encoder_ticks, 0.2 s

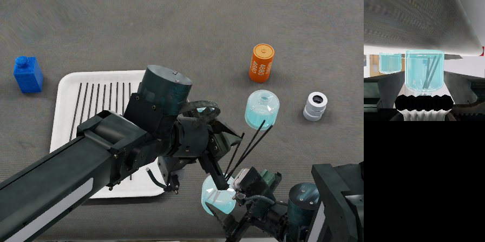R joints 7 131 35 77 -43 -16, 385 -81 43, 58 77 -28, -80 60 -2, 68. L joints -38 105 83 -19 23 -155, 381 -89 246, 32 -73 -60, -93 -37 -4, 2. Camera -3 -9 879, 55 1 -83, 1 -100 0
2126,3538,2448,2927,1561,1865,68,1617,3242,2991,1827,2312,289,2

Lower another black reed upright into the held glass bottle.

2129,3532,2446,2907,1568,1865,55,1620,3247,2979,1843,2321,301,15
